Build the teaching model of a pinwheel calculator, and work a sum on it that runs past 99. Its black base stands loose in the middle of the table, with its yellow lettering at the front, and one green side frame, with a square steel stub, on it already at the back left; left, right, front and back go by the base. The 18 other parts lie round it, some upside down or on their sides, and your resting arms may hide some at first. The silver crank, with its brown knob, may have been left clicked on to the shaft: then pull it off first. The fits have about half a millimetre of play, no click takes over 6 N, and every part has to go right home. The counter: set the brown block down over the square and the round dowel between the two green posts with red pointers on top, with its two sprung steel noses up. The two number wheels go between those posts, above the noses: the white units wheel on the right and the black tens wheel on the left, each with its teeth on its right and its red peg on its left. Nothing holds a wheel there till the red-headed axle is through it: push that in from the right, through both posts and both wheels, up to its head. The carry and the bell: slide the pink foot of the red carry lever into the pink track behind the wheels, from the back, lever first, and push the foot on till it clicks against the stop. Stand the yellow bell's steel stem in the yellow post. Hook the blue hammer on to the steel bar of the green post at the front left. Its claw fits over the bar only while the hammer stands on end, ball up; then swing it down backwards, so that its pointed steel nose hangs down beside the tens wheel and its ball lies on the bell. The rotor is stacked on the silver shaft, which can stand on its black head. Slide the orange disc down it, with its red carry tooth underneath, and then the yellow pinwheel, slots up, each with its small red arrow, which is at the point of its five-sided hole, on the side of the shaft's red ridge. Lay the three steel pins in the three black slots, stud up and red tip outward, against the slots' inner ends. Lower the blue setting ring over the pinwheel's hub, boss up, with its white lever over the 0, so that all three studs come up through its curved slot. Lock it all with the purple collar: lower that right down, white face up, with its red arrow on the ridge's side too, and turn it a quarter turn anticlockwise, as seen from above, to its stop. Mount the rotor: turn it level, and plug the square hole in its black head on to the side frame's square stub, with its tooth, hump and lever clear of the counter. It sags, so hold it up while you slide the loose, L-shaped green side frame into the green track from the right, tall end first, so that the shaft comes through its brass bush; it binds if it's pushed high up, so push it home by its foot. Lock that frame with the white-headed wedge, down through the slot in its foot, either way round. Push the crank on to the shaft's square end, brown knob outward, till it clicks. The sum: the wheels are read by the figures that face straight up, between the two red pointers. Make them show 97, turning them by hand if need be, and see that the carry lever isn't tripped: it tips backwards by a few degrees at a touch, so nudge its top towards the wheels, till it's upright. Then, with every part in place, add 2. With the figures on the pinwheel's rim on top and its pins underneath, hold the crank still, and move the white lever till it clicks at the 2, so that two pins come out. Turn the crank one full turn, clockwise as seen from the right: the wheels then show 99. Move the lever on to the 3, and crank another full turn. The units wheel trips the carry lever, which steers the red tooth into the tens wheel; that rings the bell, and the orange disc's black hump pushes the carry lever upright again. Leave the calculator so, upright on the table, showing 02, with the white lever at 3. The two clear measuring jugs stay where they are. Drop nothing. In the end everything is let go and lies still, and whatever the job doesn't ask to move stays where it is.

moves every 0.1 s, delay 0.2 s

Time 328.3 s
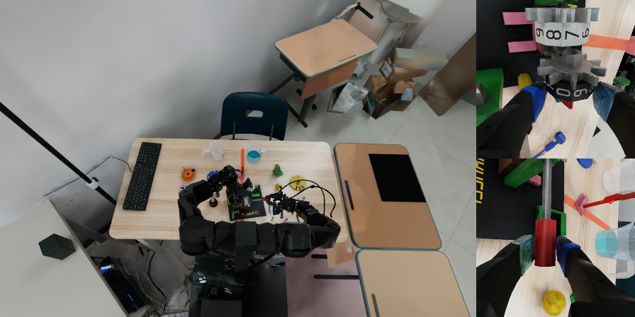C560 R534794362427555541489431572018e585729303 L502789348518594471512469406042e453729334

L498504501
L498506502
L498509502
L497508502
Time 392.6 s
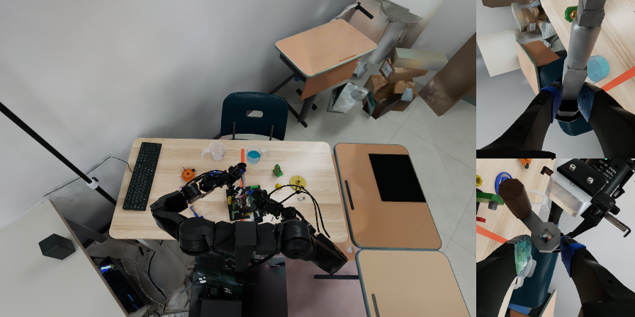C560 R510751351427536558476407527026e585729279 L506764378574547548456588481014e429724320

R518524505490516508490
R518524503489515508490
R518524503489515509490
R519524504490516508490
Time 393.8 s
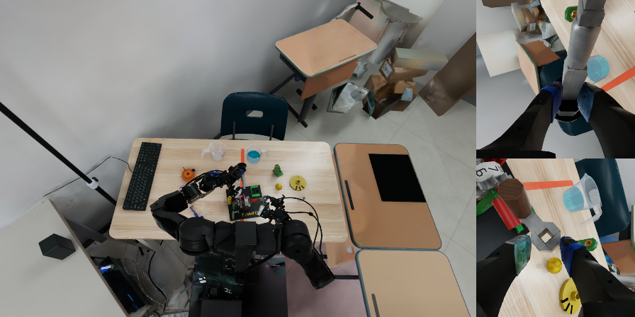C560 R533777356459545579539430560026e574734267 L506764378574547548456588481014e429724320

R516524503489515509490
R516523503490515509490
R516523502490514508490
R516524502490514508490
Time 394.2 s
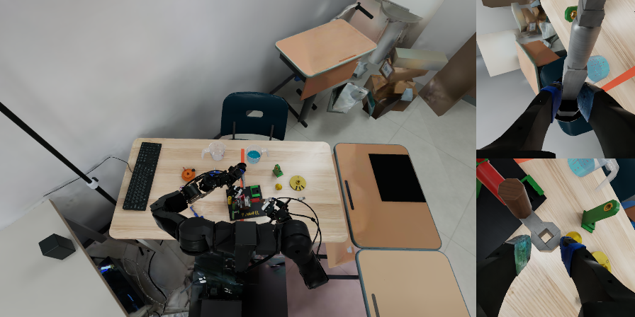C560 R541787358472553580562447558026e569738267 L506764378574547548456588481014e429724320

R516524503490515509490e484510506
R515524502489515509490
R515523502489515509490
R508514501494508505490
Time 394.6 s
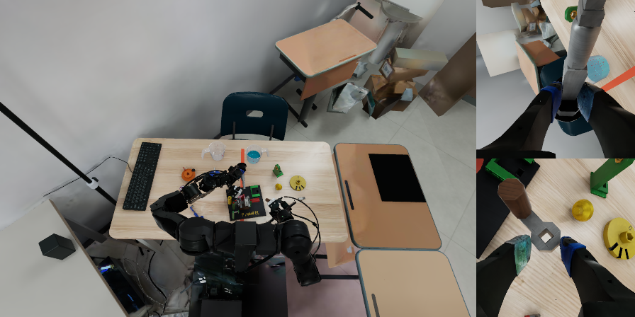C560 R549796359482562577579463549026e564741269 L506764378574547548456588481014e429724320

R506512501495507505490
R506514501493508507490
R508514502494508506490
R503509501497505503490
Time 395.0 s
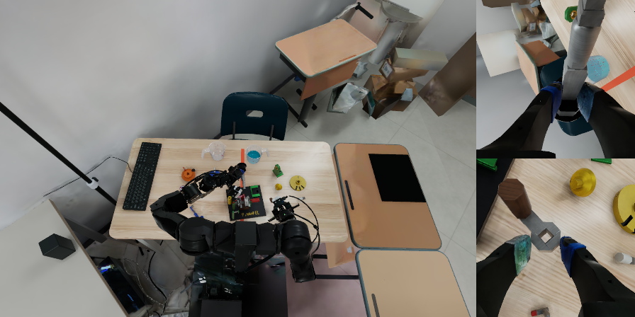C560 R554803360487568572588475539026e561743271 L506764378574547548456588481014e429724320

R501508500496504503490
R501508501496504504490
R503507502497504504490
R501508500497504503490
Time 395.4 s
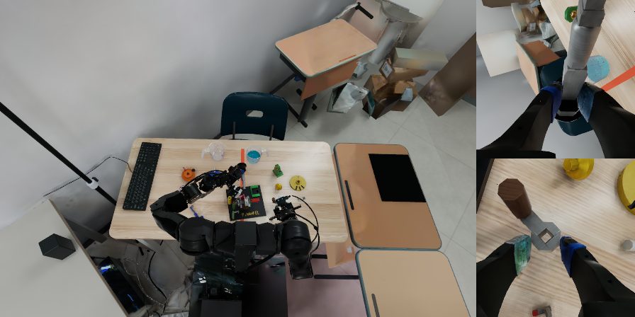C560 R557806360490572569592481533026e559745274 L506764378574547548456588481014e429724320

R501508500497504503490
R501507501497504504490
R502506502498503503490
R499504501
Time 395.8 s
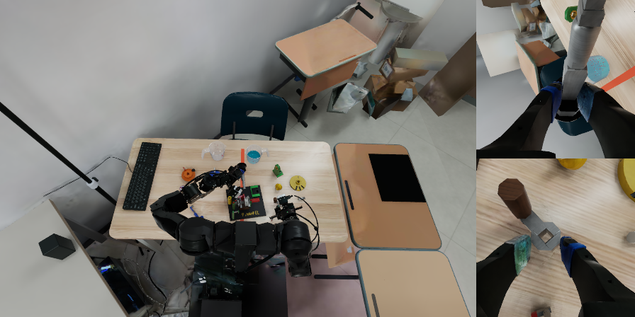C560 R559809360491574567595486528026e558745275 L506764378574547548456588481014e429724320

R497502500
R496501500
R496501500
R496501500
